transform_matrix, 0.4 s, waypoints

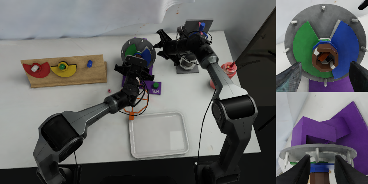R 509 -103 196, 47 53 -71, -51 -50 -70, 31. L 447 -5 177, 87 -12 -47, -23 -95 -19, 61. Camera -5 -8 871, 42 0 -91, -2 -100 -1
right matrix: 0.726 -0.507 0.465 0.509 -0.687 -0.501 0.526 -0.103 -0.034 -0.701 -0.712 0.196; gripper: 0.031
left matrix: 0.427 -0.231 0.874 0.447 -0.272 -0.955 -0.120 -0.005 0.862 -0.187 -0.471 0.177; gripper: 0.061

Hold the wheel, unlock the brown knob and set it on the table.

right matrix: 0.724 -0.489 0.488 0.514 -0.690 -0.505 0.518 -0.093 -0.007 -0.711 -0.703 0.197; gripper: 0.030
left matrix: 0.449 -0.235 0.862 0.468 -0.246 -0.960 -0.134 -0.006 0.859 -0.152 -0.489 0.165; gripper: 0.062
